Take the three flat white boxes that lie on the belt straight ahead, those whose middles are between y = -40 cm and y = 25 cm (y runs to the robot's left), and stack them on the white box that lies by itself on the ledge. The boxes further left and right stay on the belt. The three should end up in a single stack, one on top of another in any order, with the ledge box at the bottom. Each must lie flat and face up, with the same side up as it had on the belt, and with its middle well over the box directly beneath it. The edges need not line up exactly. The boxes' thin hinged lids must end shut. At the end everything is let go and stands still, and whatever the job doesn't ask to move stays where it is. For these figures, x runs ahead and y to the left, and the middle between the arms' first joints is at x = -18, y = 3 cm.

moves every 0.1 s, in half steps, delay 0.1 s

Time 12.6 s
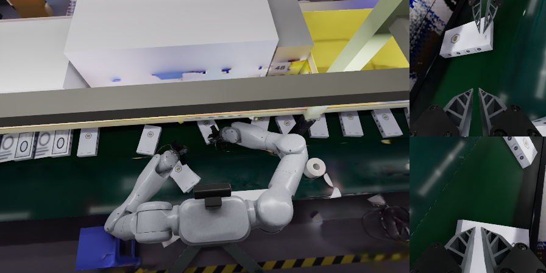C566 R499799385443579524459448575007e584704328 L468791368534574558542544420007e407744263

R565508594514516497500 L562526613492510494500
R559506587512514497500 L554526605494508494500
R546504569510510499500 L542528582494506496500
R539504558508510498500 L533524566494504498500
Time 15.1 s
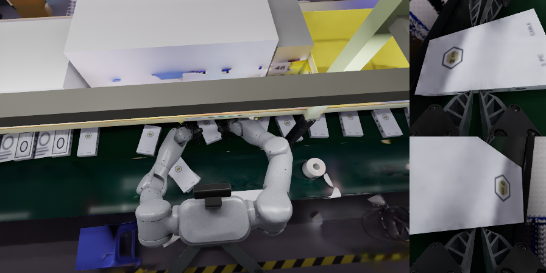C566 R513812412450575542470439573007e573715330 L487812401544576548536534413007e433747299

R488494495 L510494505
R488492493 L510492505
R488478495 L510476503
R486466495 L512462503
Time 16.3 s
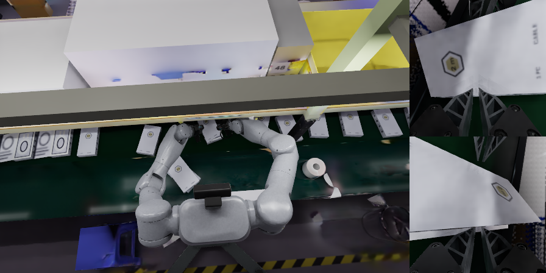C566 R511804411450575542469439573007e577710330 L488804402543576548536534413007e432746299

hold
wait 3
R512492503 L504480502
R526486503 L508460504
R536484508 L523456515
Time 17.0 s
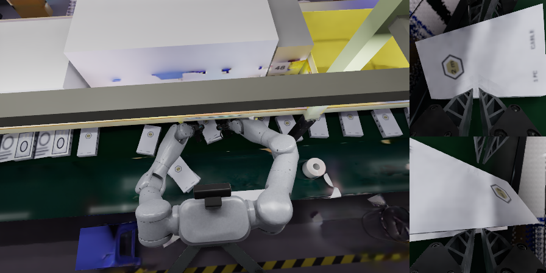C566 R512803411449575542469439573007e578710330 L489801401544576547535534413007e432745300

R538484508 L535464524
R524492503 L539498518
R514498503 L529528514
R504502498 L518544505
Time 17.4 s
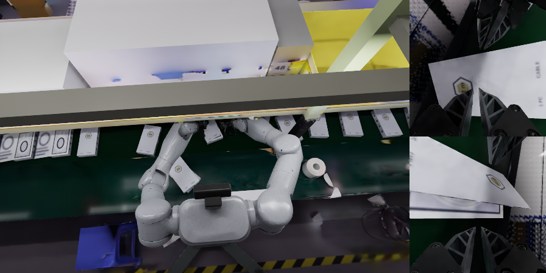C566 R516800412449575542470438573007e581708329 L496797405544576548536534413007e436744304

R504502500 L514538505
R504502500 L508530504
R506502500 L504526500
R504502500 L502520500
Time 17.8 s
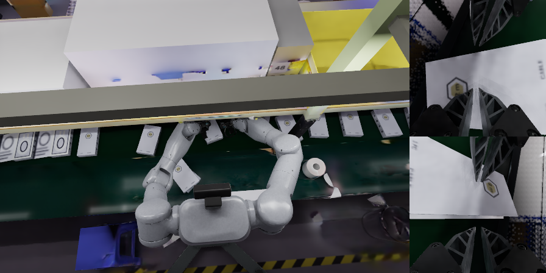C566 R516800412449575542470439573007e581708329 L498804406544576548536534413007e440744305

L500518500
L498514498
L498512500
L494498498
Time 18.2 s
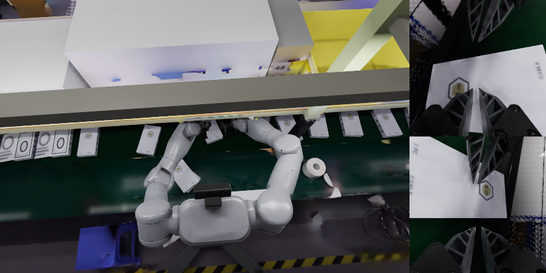C566 R517800412449575542469439573007e581708329 L499806407544576548536534413007e441744305

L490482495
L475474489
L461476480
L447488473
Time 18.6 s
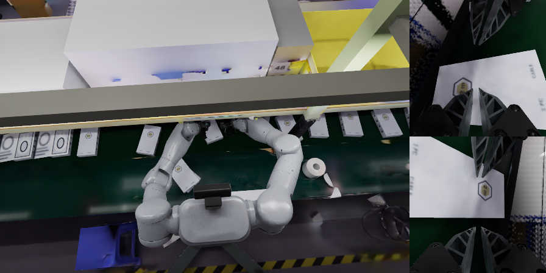C566 R517800412449575542469439573007e581708329 L497802405544576548535534413007e438744303

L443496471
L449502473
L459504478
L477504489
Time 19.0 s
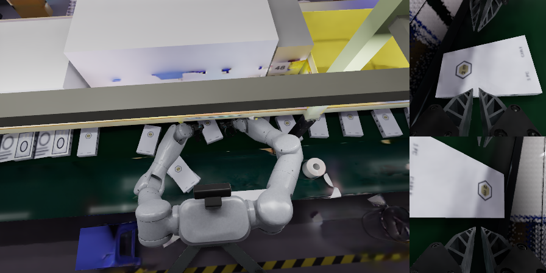C566 R517800412449575542469439573007e581708329 L488800400544576548535534413007e430746298

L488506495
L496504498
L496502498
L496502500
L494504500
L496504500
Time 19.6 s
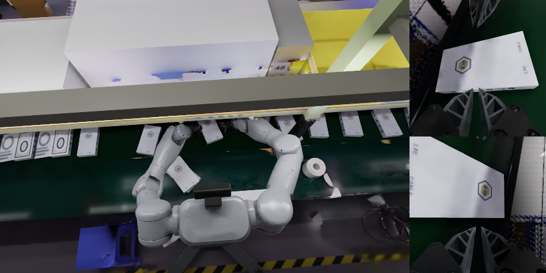C566 R517800412449575542469439573007e581708329 L486800399544576548535534413007e428746297

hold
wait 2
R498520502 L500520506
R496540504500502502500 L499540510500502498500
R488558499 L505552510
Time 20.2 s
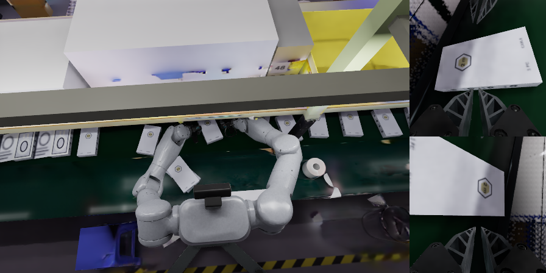C566 R517802413450575543470438573007e579709329 L485803400544576548535534413007e429746297

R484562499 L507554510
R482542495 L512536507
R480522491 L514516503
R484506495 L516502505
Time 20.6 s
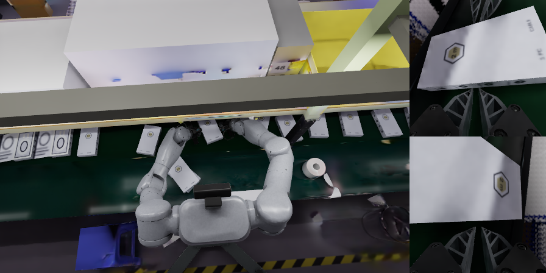C566 R516812413449575543470438573007e573715329 L486812401545576547535534413007e433747299

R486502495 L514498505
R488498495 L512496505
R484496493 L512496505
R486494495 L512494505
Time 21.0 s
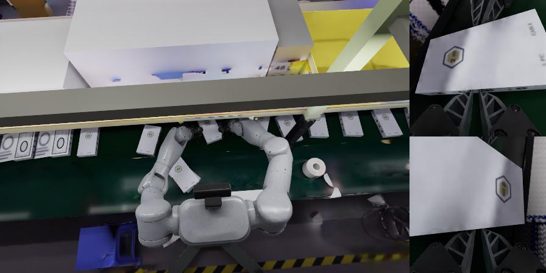C566 R514812412450575543470438573007e573716329 L487812402545576547535534413007e434746299

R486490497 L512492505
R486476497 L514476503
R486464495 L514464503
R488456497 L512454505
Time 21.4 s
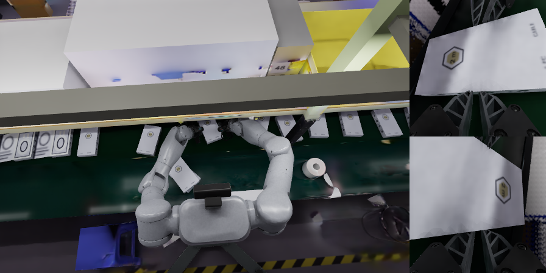C566 R514810412451575543470439573007e574714330 L488811402544577547536533413007e435746300

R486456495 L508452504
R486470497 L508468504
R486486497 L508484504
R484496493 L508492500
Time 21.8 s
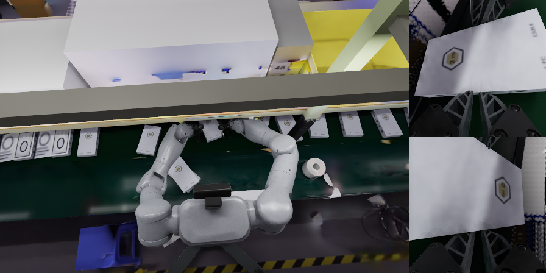C566 R514804412450575543471438573007e578710330 L488805402544576547535533413007e433746300

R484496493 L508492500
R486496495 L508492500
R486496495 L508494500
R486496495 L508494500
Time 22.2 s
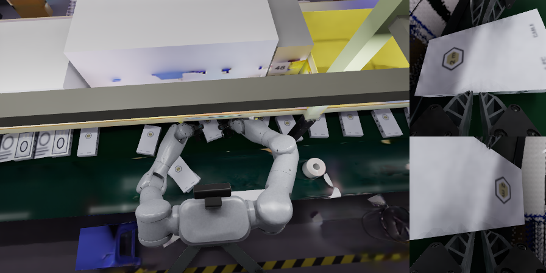C566 R514804412450575543471438573007e578710330 L488805402544576547535534413007e432746299

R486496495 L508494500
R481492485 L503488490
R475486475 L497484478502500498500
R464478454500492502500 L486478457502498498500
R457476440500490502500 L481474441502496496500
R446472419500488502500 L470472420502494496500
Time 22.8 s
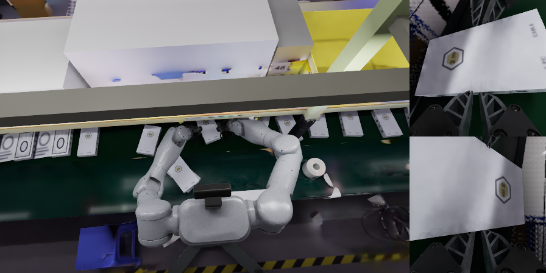C566 R511801407450575543469438573007e581708329 L485802396543576549537534414007e428747293

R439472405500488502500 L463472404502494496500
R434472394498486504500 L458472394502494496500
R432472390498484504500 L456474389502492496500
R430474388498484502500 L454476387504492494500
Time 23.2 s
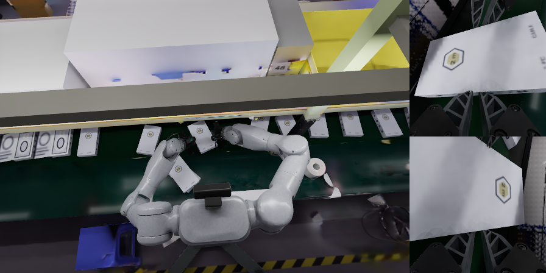C566 R501796390447575540465438570007e586704327 L476797378542575552543534417007e416749274

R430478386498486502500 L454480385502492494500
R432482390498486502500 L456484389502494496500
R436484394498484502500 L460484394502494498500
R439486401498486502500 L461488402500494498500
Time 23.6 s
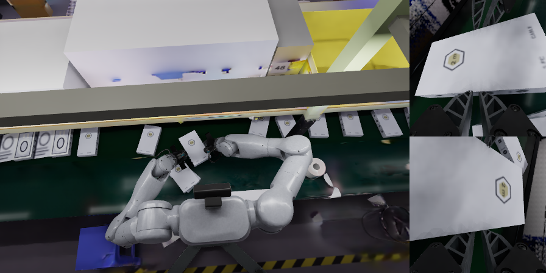C566 R489793370445575536459438568007e588703326 L466793356540572556550535420007e407743250

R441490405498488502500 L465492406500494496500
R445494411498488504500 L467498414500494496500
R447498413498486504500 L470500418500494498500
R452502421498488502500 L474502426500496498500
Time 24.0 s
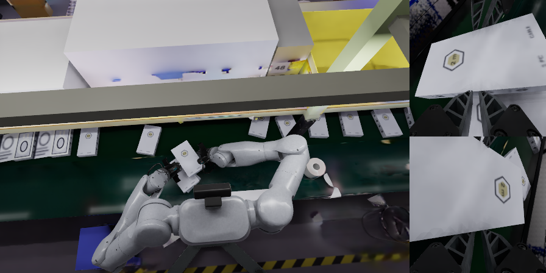C566 R480791354442575532456438565007e585705327 L457792339538571559555535424007e404732231

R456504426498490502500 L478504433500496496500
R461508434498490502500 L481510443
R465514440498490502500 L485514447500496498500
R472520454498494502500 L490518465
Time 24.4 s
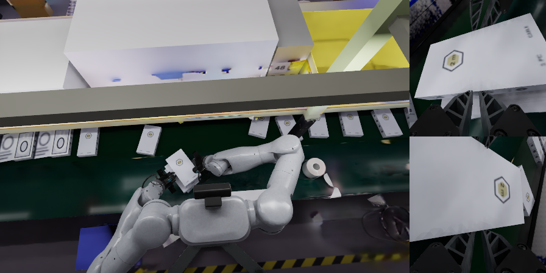C566 R473793343441575529453438563007e581708329 L452794327537570561557535425007e405723218

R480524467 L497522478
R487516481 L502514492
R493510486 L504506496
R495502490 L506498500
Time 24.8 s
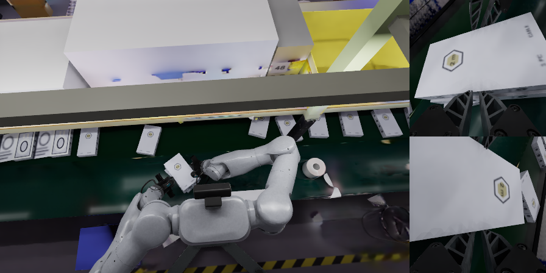C566 R471797339441575528452438562007e578711329 L450797323536571561558534426007e406720215

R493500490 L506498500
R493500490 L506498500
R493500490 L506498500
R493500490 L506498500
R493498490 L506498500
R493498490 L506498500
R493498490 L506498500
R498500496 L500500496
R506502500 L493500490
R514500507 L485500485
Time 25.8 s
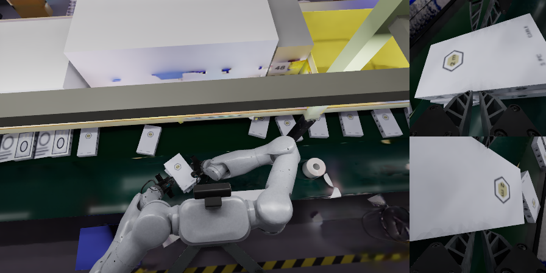C566 R471797339440575528452438562007e579711329 L450797322537570561558535426007e407720214

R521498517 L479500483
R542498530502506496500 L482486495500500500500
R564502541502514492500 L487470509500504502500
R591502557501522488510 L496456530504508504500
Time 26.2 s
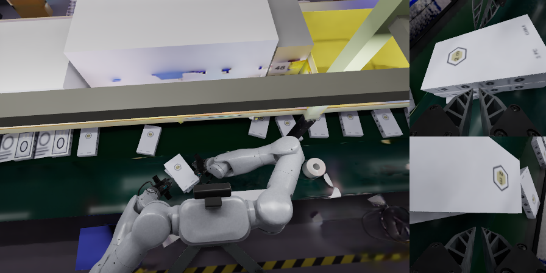C566 R477797343441575529452439563007e583709327 L447795321538570561557534426007e406717213

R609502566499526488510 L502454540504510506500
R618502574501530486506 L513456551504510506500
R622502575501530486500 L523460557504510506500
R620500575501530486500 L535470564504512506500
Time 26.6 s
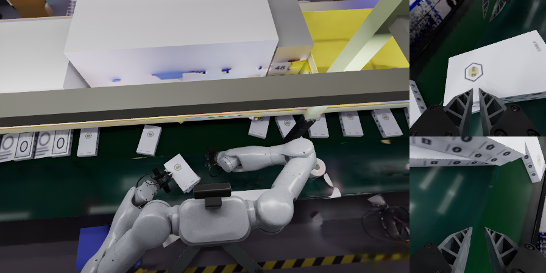C566 R498797355454580538459443571016e593704322 L448787329539570560551537423007e402719219

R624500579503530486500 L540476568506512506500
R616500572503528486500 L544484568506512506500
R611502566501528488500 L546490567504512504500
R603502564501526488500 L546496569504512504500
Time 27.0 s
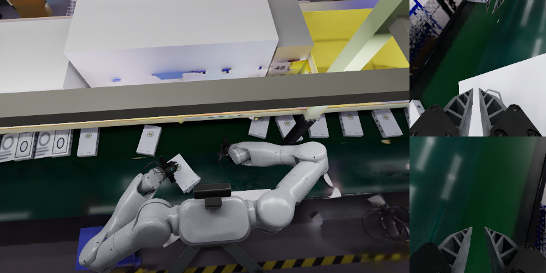C566 R520798369470584546469446578016e600700317 L457783341541570558544541420007e396726235

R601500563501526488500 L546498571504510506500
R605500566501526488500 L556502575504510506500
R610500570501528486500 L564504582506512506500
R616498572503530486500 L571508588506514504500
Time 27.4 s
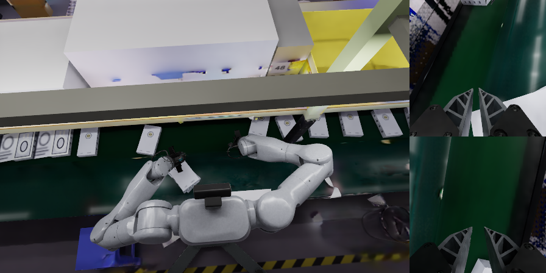C566 R541798381485586549479449583016e603698314 L467784355542572556535544417007e399736253

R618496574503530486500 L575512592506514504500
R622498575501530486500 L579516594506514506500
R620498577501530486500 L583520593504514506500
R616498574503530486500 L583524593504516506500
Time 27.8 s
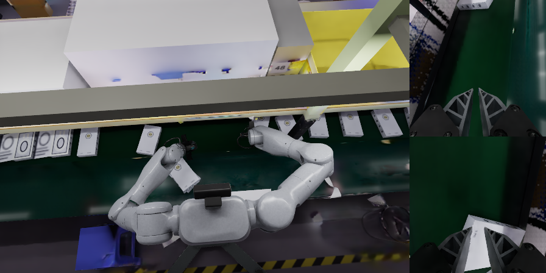C566 R565799395505586551491450586016e602697315 L481788373544572554525548416007e409744274

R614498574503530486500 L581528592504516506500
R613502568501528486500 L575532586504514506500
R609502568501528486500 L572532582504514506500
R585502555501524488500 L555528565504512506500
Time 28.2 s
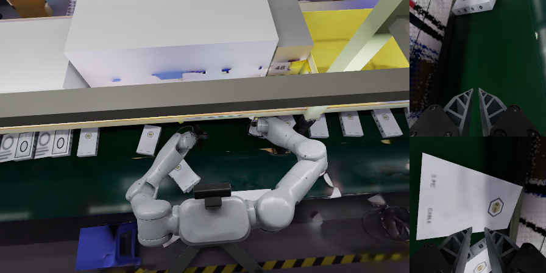C566 R588798409523584549505449586016e598699319 L496794390547572551513551415007e423746292

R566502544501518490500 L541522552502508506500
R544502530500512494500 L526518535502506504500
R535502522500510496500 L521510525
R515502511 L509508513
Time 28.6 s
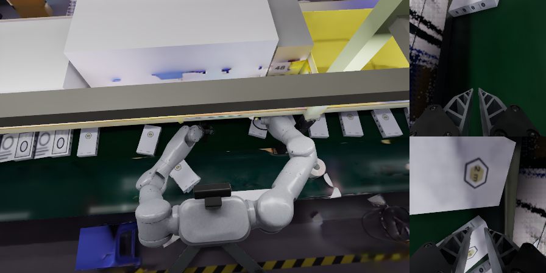C566 R602798417534582546512448585016e591702324 L504798400547573549506553416007e433744302

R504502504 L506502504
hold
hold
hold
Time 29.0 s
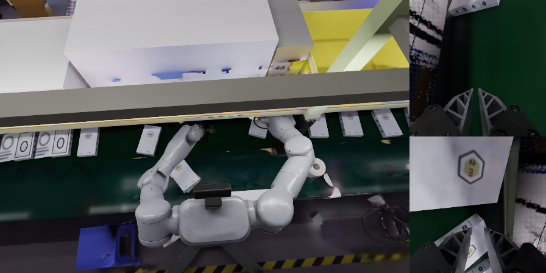C566 R603799418535582545513448585016e589704325 L505799401547573549506553416007e434744303

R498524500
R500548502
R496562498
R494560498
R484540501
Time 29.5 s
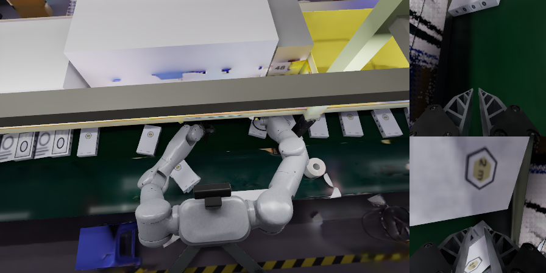C566 R603807419535582545513448584016e585709326 L505799401547573549506553416007e435744303

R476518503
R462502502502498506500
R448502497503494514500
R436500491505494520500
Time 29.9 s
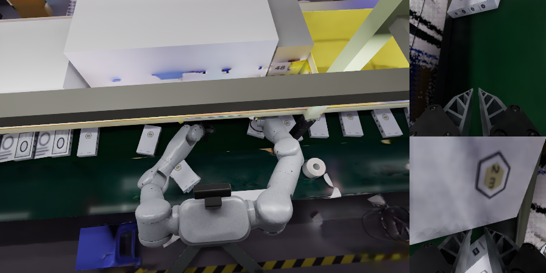C566 R599810419534582546514448584016e583712326 L505799401547573549506553416007e435744303

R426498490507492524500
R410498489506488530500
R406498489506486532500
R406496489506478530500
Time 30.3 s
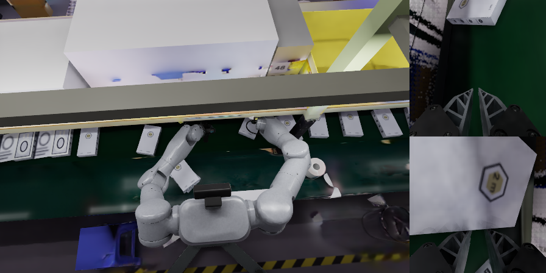C566 R585811416516585550518447583016e589709323 L505799401547573549506553416007e435744303

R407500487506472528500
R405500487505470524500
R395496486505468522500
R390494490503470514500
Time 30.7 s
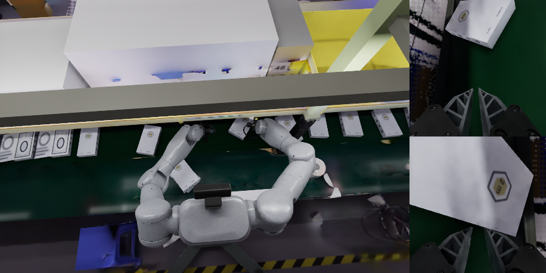C566 R570812413493585553512448585015e593709321 L505799401547573549506553416007e435744303

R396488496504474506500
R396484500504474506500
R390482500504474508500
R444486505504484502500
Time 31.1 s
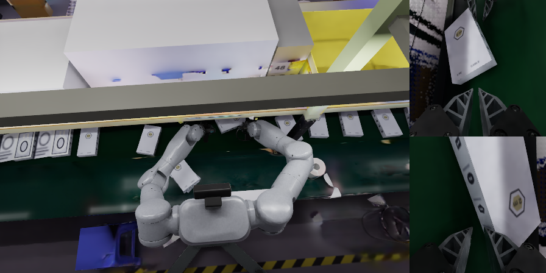C566 R552812410480584551500448586015e591709322 L505799401547573549506553416007e435744303

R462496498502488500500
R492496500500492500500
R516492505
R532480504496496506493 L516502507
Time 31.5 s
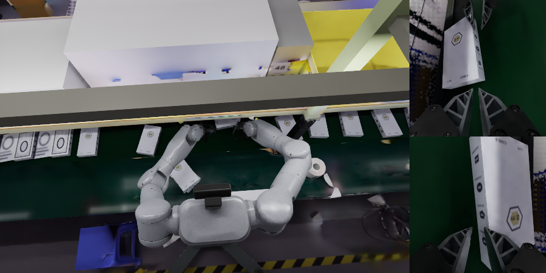C566 R546810410475583549494448585016e590709323 L505799401547573549506553416007e435744303

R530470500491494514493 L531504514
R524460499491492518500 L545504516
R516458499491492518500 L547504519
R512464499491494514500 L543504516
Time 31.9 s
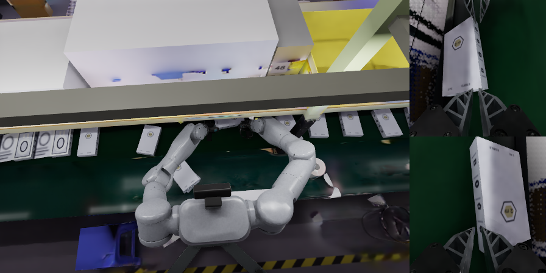C566 R549805408463583542493453588009e593707322 L511800404547573550506553416007e440743306

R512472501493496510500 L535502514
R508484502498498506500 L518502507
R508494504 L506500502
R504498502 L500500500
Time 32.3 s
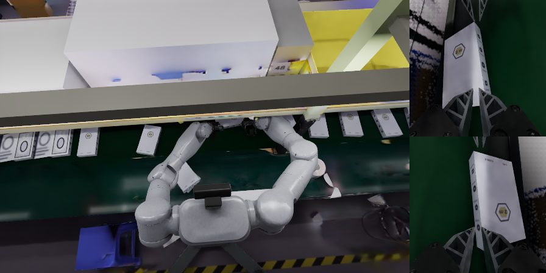C566 R550801408456582537494456590009e594705321 L516801406547573549506553416007e446742308

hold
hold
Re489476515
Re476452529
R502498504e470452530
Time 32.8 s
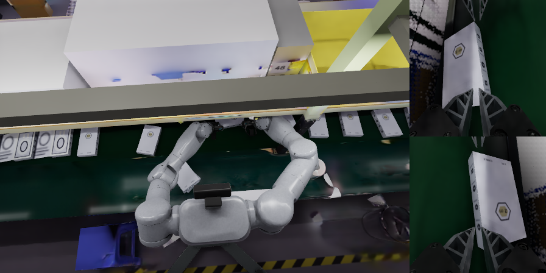C566 R550801408456582537495456590009e593703322 L516801406547573549506553416007e446742309

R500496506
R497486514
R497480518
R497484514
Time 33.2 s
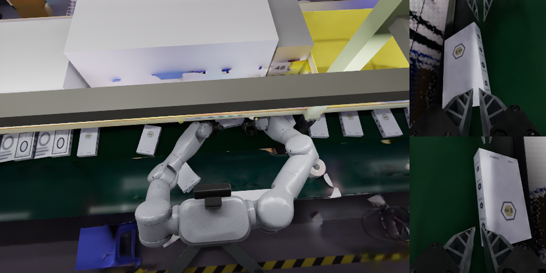C566 R551802407457583536493457590009e590700325 L516801406547573549506553416007e446742309

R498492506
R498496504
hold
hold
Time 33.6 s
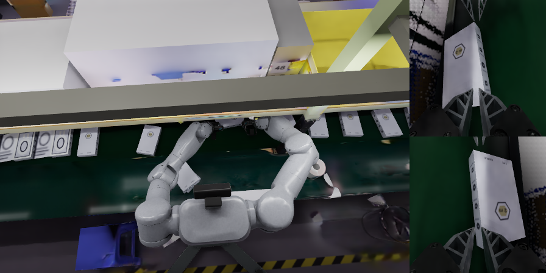C566 R550801408457582537494456590009e590698326 L516801406547573549506553416007e446742309

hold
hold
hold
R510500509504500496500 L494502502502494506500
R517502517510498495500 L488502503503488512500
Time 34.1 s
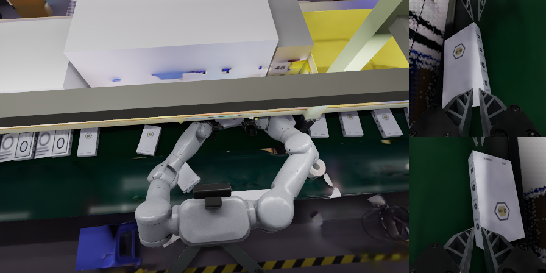C566 R551800408457582538494455589009e590698326 L516801406546573550506554416007e446742308

R529504528514496493500 L484504503503482516500
R534508530517496491500 L482504505505478518500
R536510530519496489500 L484502505507476518500
R533510528517496491500 L486504503505478516500
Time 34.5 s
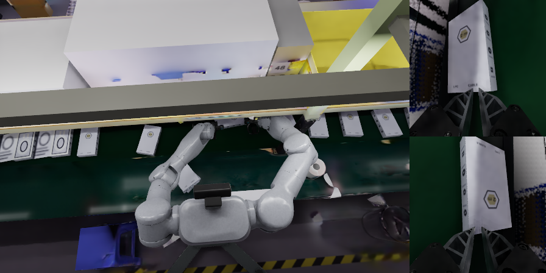C566 R556800415460579546489446583009e589699326 L511801408529576558511558419007e447742308

R527508523512496493500 L490504501505482514500
R523508519512498493500 L488504501503486512500
R509524511506498496500 L496522500502492506500
R500542502 L502538504
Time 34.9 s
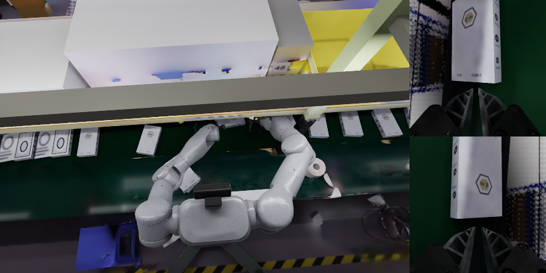C566 R561801420463576553484438577009e587703327 L508802409514576564515562423007e451743308

R492554500 L506552502
R488556497 L506552502
R488540495 L508536500
R486522493 L510520499
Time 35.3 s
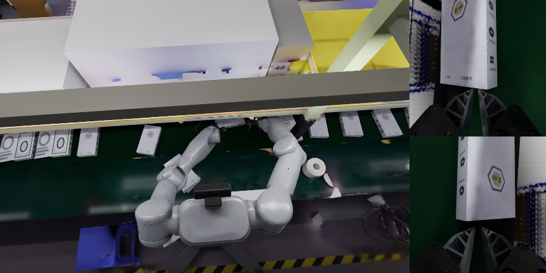C566 R561810421463576553484438577009e582710328 L509810410513576564515562423007e456743308

R488508497 L512506501
R488504497 L512502503
R488504495 L510500503
R488502495 L510500503
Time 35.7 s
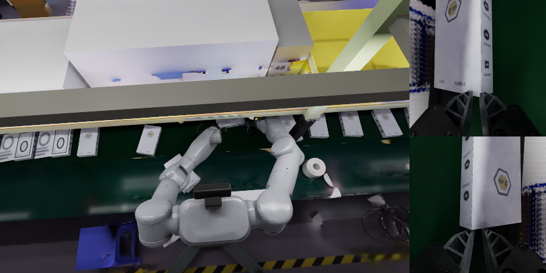C566 R559812420463576553484438577009e581711328 L511812410513576564515562423007e459742308

R488500497 L510498501
R486500495 L512498501
R483500489500500502500 L508498496500502500500
R479500483498502502500 L504496494500504500500
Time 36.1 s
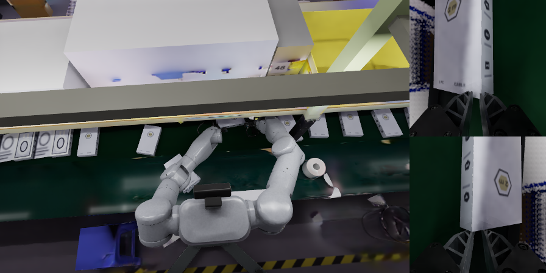C566 R559812420464576554484438577009e581710328 L511812411512576564516562423007e460742308

R473500475496504504500 L499496490502508500500
R470500468496506504500 L495496486502512500500
R464500456496514504500 L489498483502518500500
R459500446496520506500 L483498487504524500500
